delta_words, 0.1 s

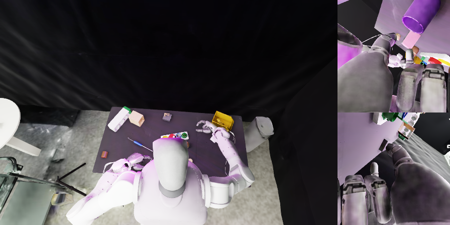R 220 1279 590, -82 57 6, -22 -22 -95, 36, tips -46 -73 199, -45 -119 199, -25 -78 97, -4 -80 91, 14 -84 82. L -153 1270 296, 69 70 -19, 27 -1 96, 33, tips -44 81 194, -43 124 194, -22 83 95, -3 85 90, 15 90 78. Camera 1357, -1 87 50, 100 1 0

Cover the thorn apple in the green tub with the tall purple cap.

R right 0 tipaway 0 open 3t500499500i500500500r500500500l500500500 L left 7 up 2 near 6 ccw 1 open 3t500500500i500500500
